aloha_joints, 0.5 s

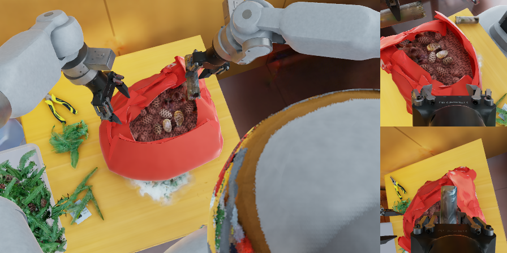R joints -3 48 -65 85 143 -21 39, 523 -116 259, 23 33 -92, -23 -89 -38, 35. L joints -5 -70 83 -49 -24 -10 62, 512 73 220, -22 -29 -93, -84 54 3, 73. Camera 10 80 1289, 35 -13 -93, -34 -94 0
[-0.085, -1.226, 1.442, -0.852, -0.421, -0.166, 1.079, 0.72, -0.050, 0.845, -1.133, 1.480, 2.490, -0.365, 0.687, 0.34]

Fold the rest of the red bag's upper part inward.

[0.018, -1.338, 1.433, -0.583, -0.465, -0.196, 1.112, 0.77, -0.050, 0.845, -1.133, 1.480, 2.490, -0.365, 0.687, 0.00]
